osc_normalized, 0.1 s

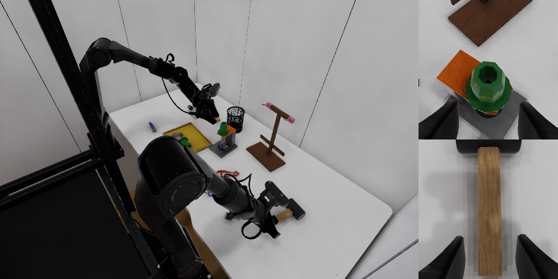R 275 -349 62, 58 -10 -81, -17 -99 1, 36. L 380 48 166, 40 -52 -76, -79 -61 0, 40. Camera -83 -512 696, 46 59 -67, 79 -61 0

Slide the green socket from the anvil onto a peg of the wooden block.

[0.000, 0.000, 0.000, 0.000, 0.000, 0.000, 0.26, 0.000, 0.000, 0.000, 0.000, 0.000, 0.000, 0.17]
